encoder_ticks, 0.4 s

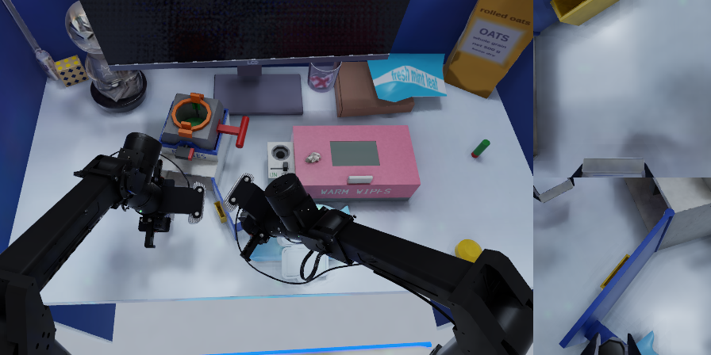R joints 44 98 60 -5 -8 -11, 323 28 80, 40 59 -70, 83 -56 0, 17. L joints -14 101 74 -51 7 80, 347 187 62, 15 -18 -97, -98 10 -17, 33. Camera 7 20 851, 46 -5 -89, -6 -100 2
2551,3163,2726,1992,1952,1928,17,1893,3194,2892,1467,2126,2953,33

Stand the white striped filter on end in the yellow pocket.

2551,3163,2726,1992,1952,1928,2,1926,3167,2830,1571,2303,2854,21
